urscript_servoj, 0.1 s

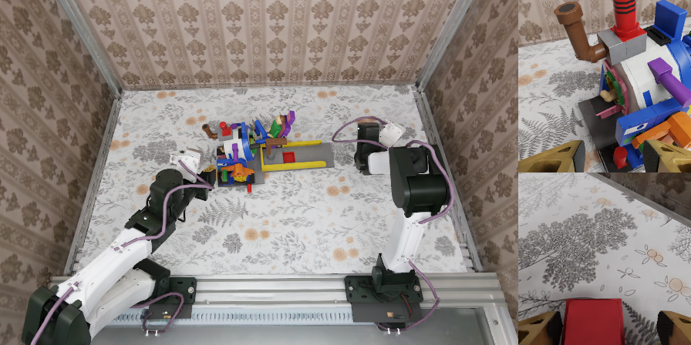R joints 3 113 53 17 43 31, 444 -398 38, 56 -66 -50, -75 -66 4, 57. L joints -27 49 25 4 -7 -4, 292 175 181, 87 -33 -35, -35 -94 2, 35. Camera -158 1 948, 49 3 -87, 0 -100 -3
servoj([0.0462, 1.9751, 0.9167, 0.3040, 0.7456, 0.5363]) # right
rq_move(100) # right
servoj([-0.4663, 0.8467, 0.4281, 0.0696, -0.1136, -0.0670]) # left
rq_move(158) # left

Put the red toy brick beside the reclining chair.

servoj([0.0415, 1.9824, 0.9125, 0.3470, 0.7112, 0.5220]) # right
rq_move(98) # right
rq_move(161) # left
